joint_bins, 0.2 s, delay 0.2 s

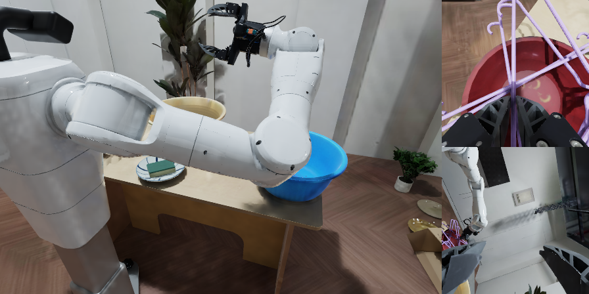R joints -44 -24 73 -88 69 -44 80, 379 -202 568, -2 99 14, 35 -12 93, 79. L joints 37 -13 -25 -90 -132 29 58, 453 492 117, 34 25 -91, 59 -81 0, 6. Camera -286 -516 637, 79 33 -51, 38 -92 0

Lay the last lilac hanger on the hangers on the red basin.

128 128 128 128 128 128 128 255 128 128 128 129 129 128 127 0
